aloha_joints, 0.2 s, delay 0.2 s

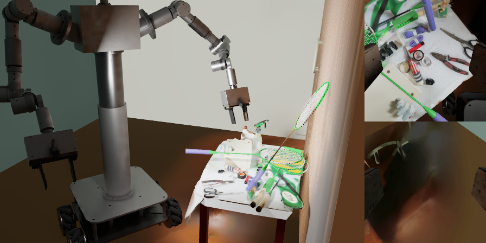R joints 114 -100 -66 -78 11 52 -7, 736 -417 385, 74 -1 -67, 0 -100 1, 78. L joints 89 62 -64 -105 -27 60 -49, 498 508 343, 37 0 -93, 4 -100 1, 78. Torso joints 268. Base. Camera 1703 -547 910, -81 48 -34, 51 86 0
[1.554, 1.087, -1.111, -1.828, -0.472, 1.052, -0.857, 1.00, 1.984, -1.745, -1.150, -1.366, 0.185, 0.907, -0.117, 1.00, 0.268, 0.000, 0.000, 0.000]

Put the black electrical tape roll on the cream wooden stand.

[1.554, 1.087, -1.111, -1.827, -0.472, 1.052, -0.857, 1.00, 1.984, -1.745, -1.150, -1.366, 0.185, 0.907, -0.117, 0.99, 0.240, 0.000, 0.000, 0.001]
